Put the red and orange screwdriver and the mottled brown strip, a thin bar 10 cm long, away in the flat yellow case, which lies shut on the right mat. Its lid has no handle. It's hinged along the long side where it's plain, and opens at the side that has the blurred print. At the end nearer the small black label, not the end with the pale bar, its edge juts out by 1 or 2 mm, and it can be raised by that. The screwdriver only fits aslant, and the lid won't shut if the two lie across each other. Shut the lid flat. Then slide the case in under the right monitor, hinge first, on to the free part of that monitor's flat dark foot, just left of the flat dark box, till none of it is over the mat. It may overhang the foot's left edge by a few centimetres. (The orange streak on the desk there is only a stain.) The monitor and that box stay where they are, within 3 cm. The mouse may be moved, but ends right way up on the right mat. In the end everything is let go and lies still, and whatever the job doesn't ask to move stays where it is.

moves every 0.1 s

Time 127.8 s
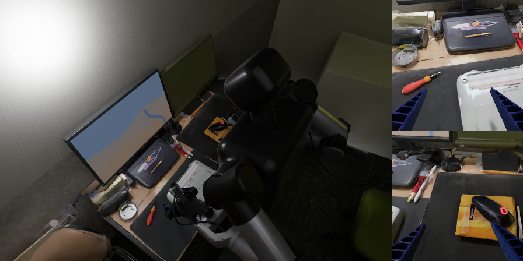C552 R532756447427556539546499589104e639694393 L470759357442558557569498572103e556695275

R500502509499494496500 L494504497496506499492
R500503518499487491500 L488507493493513498492
R498500526500484490495 L482507491491516499487
R497500525500485490495 L482508491491515499491
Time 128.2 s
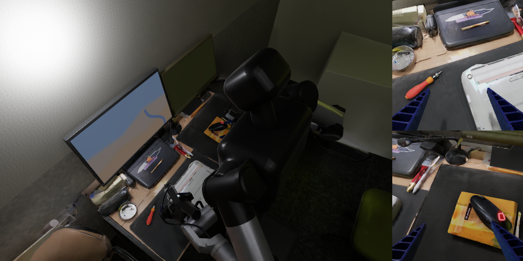C552 R532758453429566524530498595101e641693415 L466762355454565561581501559090e539694266

R499502526500485490494 L483508491491515499487
R499503525500485490500 L483508490490515499491
R500503527500485489500 L483508490490516499488
R499503526499485490500 L483508491491516498492
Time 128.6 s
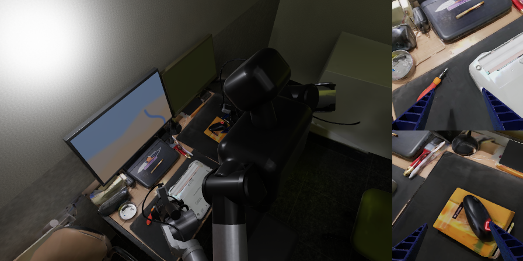C552 R532759462436576507508497600097e637683444 L460765351470574560592505539075e513687259

R499503527500485490500 L482508491491515498487
R500503526500486490500 L482509491491515499491
R500503526499486490500 L483509491491515499487
R500504526499485489500 L483509490491515498491
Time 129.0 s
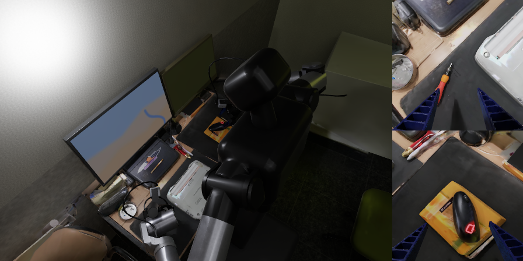C552 R532761471448585492485500599097e627673461 L455768348486582555598505517059e492676260

R500502518500492494500 L483507490491515499489
R499500508 L482506489491515499493
L484506490491514498495
L484505492492512499500
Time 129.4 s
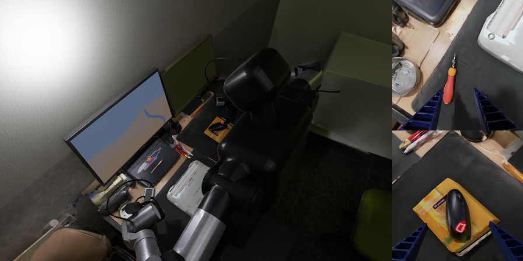C552 R532761475450586490481500598097e623672465 L448771344499589546600504494050e480672266

L488504494494509499500
L492505496496506499500
L493505497497505499500
L495505497498504499500
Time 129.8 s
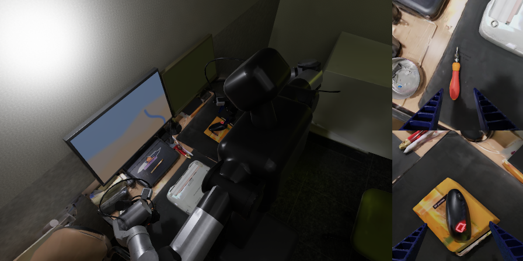C552 R532761474450586490481500598097e623672465 L445773342505591541599502485050e476674270

L495504498498504500500
L497504497497504499500
L496503498497504499500
L496504498498503499500
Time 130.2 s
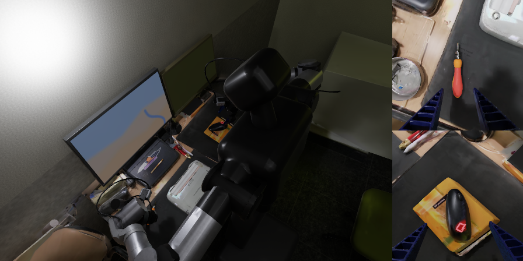C552 R532761474451586490481500598097e623672465 L444774341508593537598500479050e475676272

L498503499
hold
hold
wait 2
R496511500500500500491 L500508501500500500495
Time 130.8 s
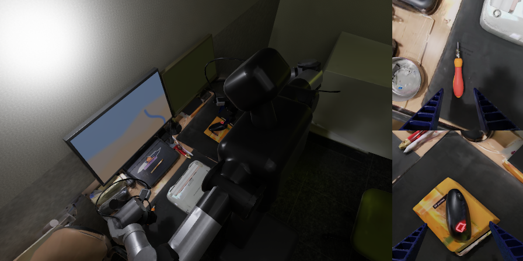C552 R532762475451586490481500598095e622673464 L443775341508593537598500478049e475677273

R493522499500499500491 L500515501500500500495
R494522498500499500490 L500516501500500500494
R496517500500500500495 L498514501
R497515500500500500494 L498512501
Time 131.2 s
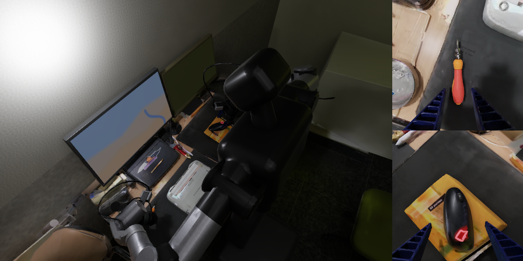C552 R531770474451587490480500598084e620680463 L443781341509593537598499478042e475682274

R497514500 L499510500
R498513500500500500494 L499509500500499501495
R498512501500500500495 L499509500500499501495
R498507500500500501460 L500506499500500500460
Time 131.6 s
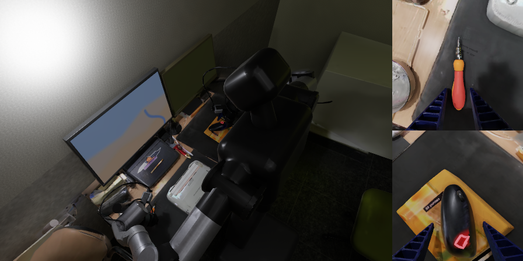C552 R530775474451587490480500598071e619683462 L443785341508593537598500479031e476684275

R497502500500500501460 L499503499500500500461e497497502
R498500500500500500460 L499500500500500500476e496496501
R499500500500500500460 L499500499499500500482
R499500500500500500460 L499500499499500500482
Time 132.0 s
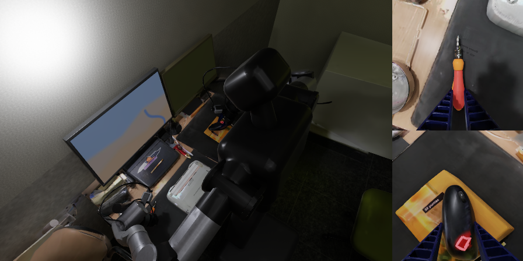C552 R530776474451587490480500598050e619684462 L443785341509593537598500478018e475683276

R499500500500500500460 L499500499500500500482
R499493500 L499490499
R499487500 L499479499
R498483500 L498473500
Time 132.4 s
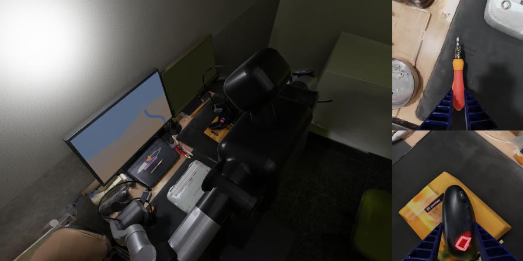C552 R530773474451587490480501598050e619682463 L443780341509593537598499478018e474680275

R499484500 L500473500
R499490500 L500484500
R499496500 L500495501
L501500500
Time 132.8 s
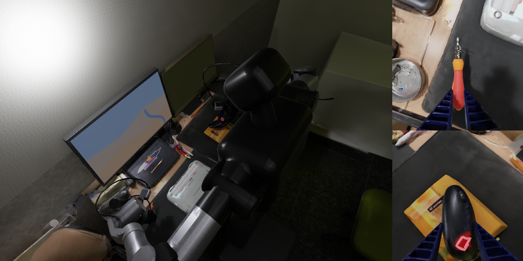C552 R530769474451587490480501598050e620680463 L443775341509593537598500478018e474676273

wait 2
R509499511501505500490 L508494512500499501490
R520499521501510500490 L515488523500497501490
R526500526500512500490 L519485530
R516500516500508500490 L512490518500500500490
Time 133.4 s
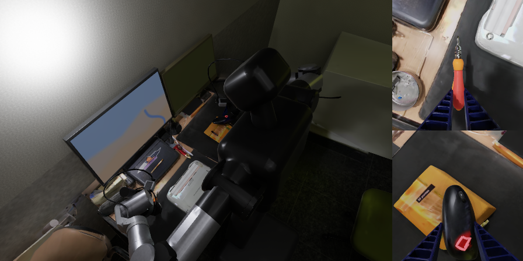C552 R537769481450587496493500600050e624676462 L448771349507593537598500482018e473676274

R516500517500508500490 L513494520500499500490
R520499522500510501490 L516496526500497500490
R526500528501512500490 L522495534
R516500517500508499490 L514497520501499500490
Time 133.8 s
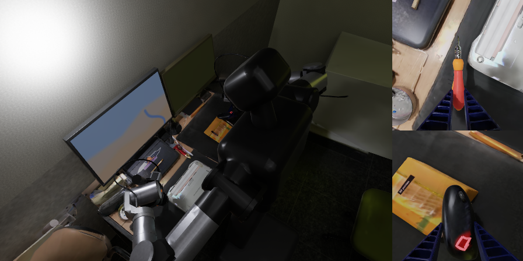C552 R545769490450587503506500600050e628673460 L455769359506593537599500485018e471680278

R516500516500508500490 L514498520
R521499522500511500490 L516500525500498500490
R527500527500513500490 L522498534501498500490
R516499517501508500490 L513498521
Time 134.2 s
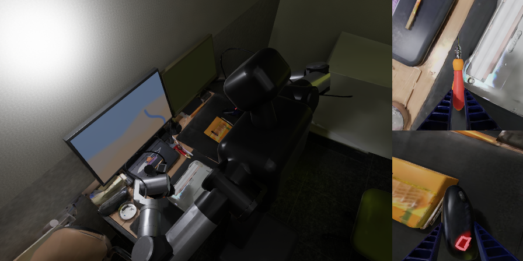C552 R553769498451587510520500598050e631671458 L461769368504593537599500488018e471687283

R516500517501508500490 L514499520500499500490
R520499521500510500490 L516500525499497500490
R526500527500512500490 L523498534501498499490
R516500517500508500490 L512499520
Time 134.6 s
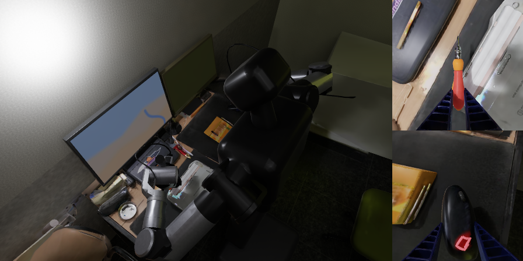C552 R561769506453587516533500594050e632671457 L467769378504593537600499491018e471694291

R510509511500505500490 L513499520501499500490
R508517509500505500490 L515500525500497501490e505521523
R510521510500506500490 L522499532500497500490e506524530
R505512507500503501490 L513499520
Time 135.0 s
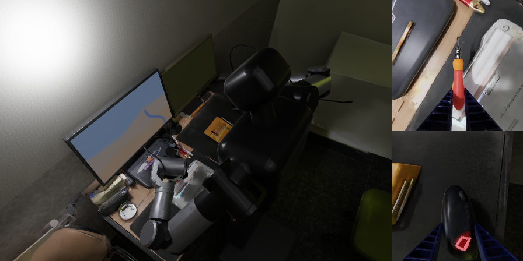C552 R565775509455587519539500592050e632675456 L474769388502593537600500495018e472701300

R501511503 L512499520501499500490
R498513502 L514500525500497501490
R499516500 L522499532500498500490
R499509501 L512500519
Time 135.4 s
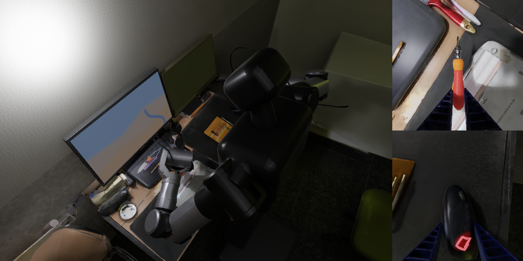C552 R565780510454587519540500592050e630679455 L480769398501593537600500498018e474706310

R499507501 L512500519500498500490
R498508501 L515501524500497500490
R498510500 L522499532501498500490
R498506500 L511501518
